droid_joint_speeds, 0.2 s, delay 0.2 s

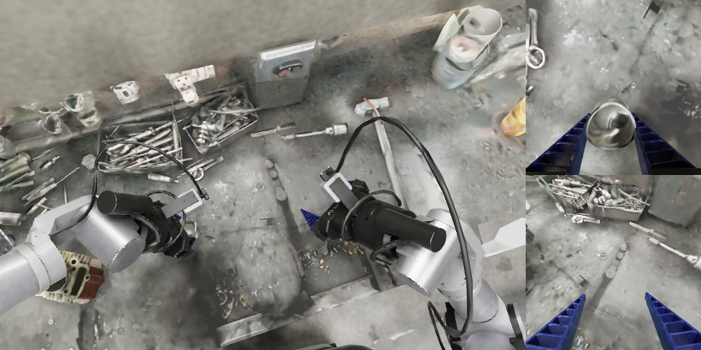R joints -20 -40 -1 -142 -51 90 -80, 391 -151 143, 61 42 -67, 58 -82 1, 79. L joints 63 149 59 -110 113 34 108, 394 145 74, 16 -35 -92, -92 -40 -1, 52. Camera 197 5 885, 34 -7 -94, -19 -98 0

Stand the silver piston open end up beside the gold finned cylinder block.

[0.00, 0.00, 0.00, 0.00, 0.00, 0.00, 0.00, 0.23, 0.24, -0.69, 0.00, 0.06, 0.27, 0.29, 1.09, 0.89]
